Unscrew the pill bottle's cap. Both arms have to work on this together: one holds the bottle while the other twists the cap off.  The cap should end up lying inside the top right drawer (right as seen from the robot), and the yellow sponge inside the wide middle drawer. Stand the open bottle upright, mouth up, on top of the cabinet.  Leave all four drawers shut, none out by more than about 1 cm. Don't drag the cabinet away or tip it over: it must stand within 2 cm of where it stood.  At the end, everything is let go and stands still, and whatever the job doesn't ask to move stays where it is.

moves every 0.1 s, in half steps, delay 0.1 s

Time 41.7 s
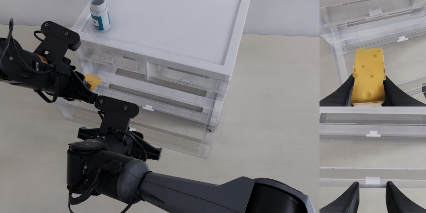C558 R485651326519577562596500471028 L461631345529585544585499447023

R492500460 L554510507
R493500470 L558538507
R495500476 L550562508
R495500476 L527570517
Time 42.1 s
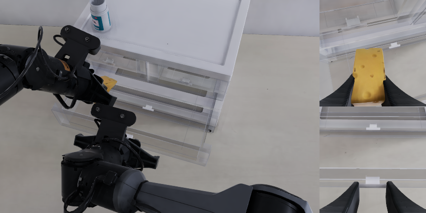C558 R484651323519576562595501470028 L469635345529584545585499447023

R495500478 L521572519
R495500480 L515558519
R497500486 L509544520
R500500492 L505522516
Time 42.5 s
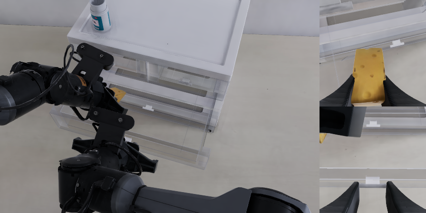C558 R484651321519576562595501470028 L472647346528585544585499447023

L503506512
L502498508
L502496508
L500496506
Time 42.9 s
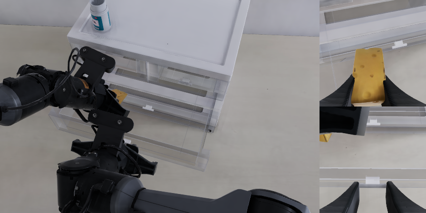C558 R483651320519576562595501470028 L473649347528585545585499448023

L500496506
L500496506
L500498504
hold
hold
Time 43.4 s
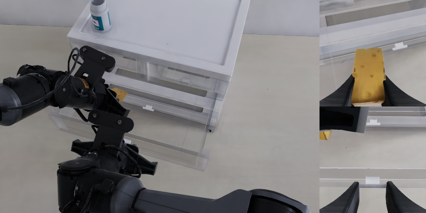C558 R483651320519576562596501470028 L473649348528584546585500448023

L500500502500500500538
L500498502500500500538
L500498502500500500525
L500498502500500500506
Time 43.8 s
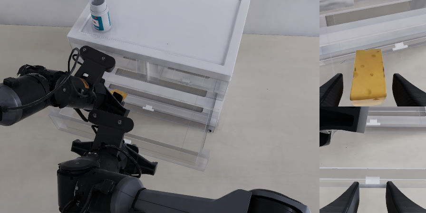C558 R483651320519576562596501470028 L473649348528584546585500448057

hold
hold
hold
hold
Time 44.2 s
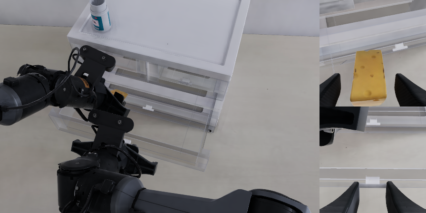C558 R483651320519576562596501470028 L473649348528584546585500448059

hold
L496480496
L492460492
L483428487
L477400485
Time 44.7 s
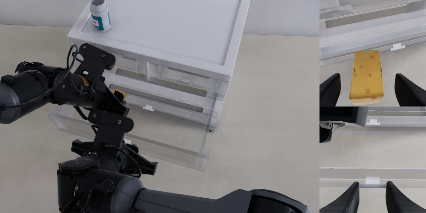C558 R483651320519576562596501471028 L473646347529585545585499447059

L453404482
L429418479
R507500522 L399446475
R512500543 L382462472
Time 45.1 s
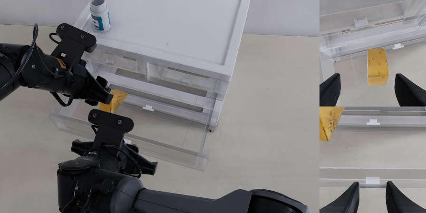C558 R483651320519576562596501471028 L464631346528584546585500448059

R522500575 L374472468
R529498601 L374480462
R532498615 L394484465498504502500
R532498619 L416486470
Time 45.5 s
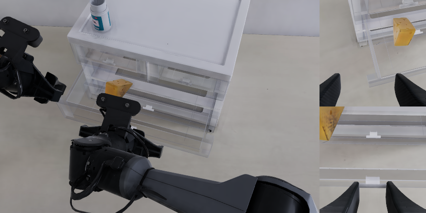C558 R487651330518577561596500471028 L443626342528584547586500449059

R529498611 L455492478
R527498603 L481496485
R522498581 L498498490
R517498563 L502498492
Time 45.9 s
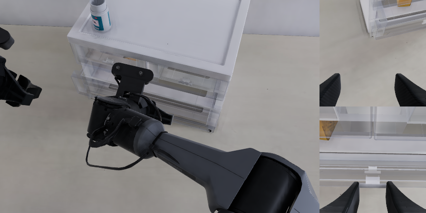C558 R492651347518578560596500471028 L434625340528584546585500447059

R510500540 L504496492
R505500524 L504496492
R501500514 L502498492
R500500510 L502502494
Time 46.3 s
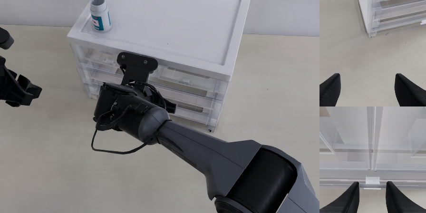C558 R493651352518578560596500471028 L435624340528584546585500447059

R500500510 L500502496
R500500508
R500500506
R498500504
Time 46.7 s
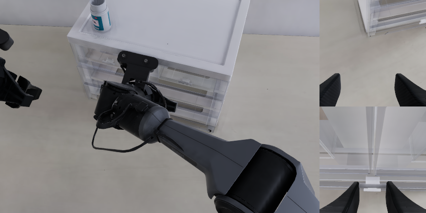C558 R494651353518578560596500471028 L435624339529584546585500447059

hold
R500500504502500500529
R500500502502500500529
R500500500502500500518
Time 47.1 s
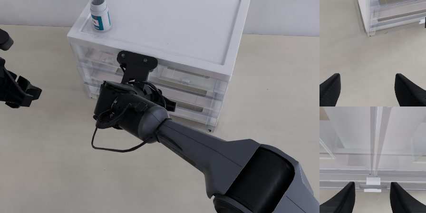C558 R493651353518577561596500471046 L435624339529584546585500447059

hold
R502500496
R502500496
R502500496
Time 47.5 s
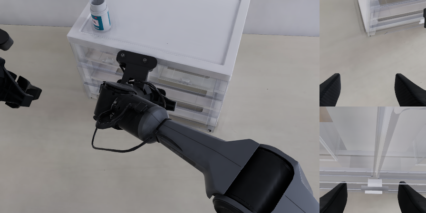C558 R493651354518577562596500472056 L435624339529584546585500447059

R495500472
R487500449
R500488418
R513474393
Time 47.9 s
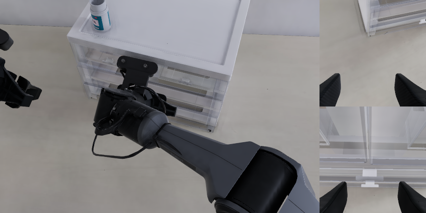C558 R494652349520577561596499471056 L435624339529584546585500447059

R525466401
R526466417
R516478451
R507488480
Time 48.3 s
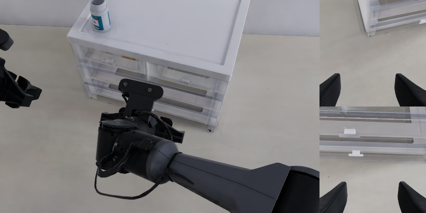C558 R497647333519577561596499471056 L435624339529584546585500447059

R502496496
hold
hold
R500496498
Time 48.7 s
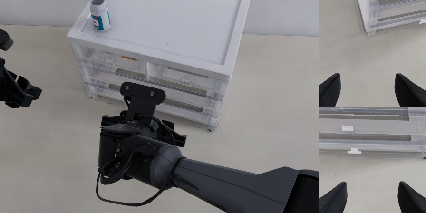C558 R497647332518576562596500472056 L435624339529584546585500447059

R500496498
hold
hold
hold
hold
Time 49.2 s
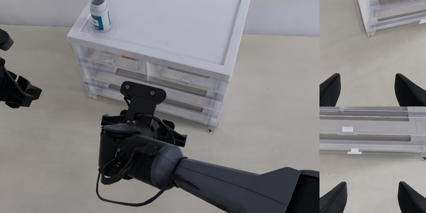C558 R497646331518576562596500471056 L435624339529584546585500447059

hold
hold
hold
hold
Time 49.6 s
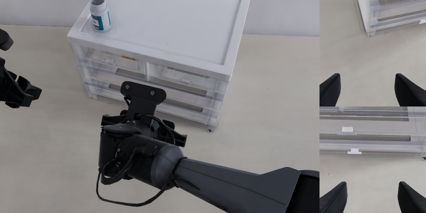C558 R497646331518576562596500471056 L435624339529584546585500447059

hold
hold
hold
hold
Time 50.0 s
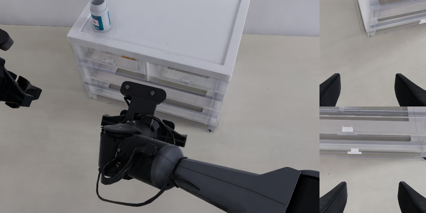C558 R497646331518576562596500471056 L435624339529584546585500447059

hold
hold
hold
hold
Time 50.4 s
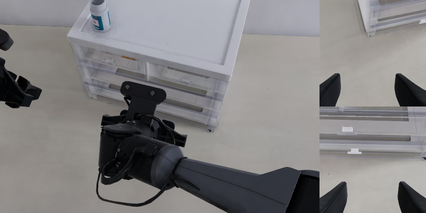C558 R497646331518576562596500471056 L435624339529584546585500447059

done
